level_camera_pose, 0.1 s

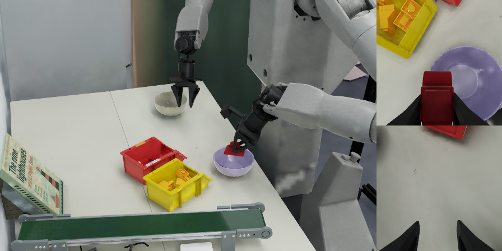R -11 944 1712, -3 84 -54, -93 18 33, 40. L 147 931 1417, -48 87 11, 25 1 97, 30. Camera 1054, 0 52 86, 100 0 0
R497736678497584446407518533040 L537733604452587511525501597030

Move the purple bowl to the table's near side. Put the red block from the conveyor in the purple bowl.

R492736686495585447408516535042 L536734608452587513525499597000
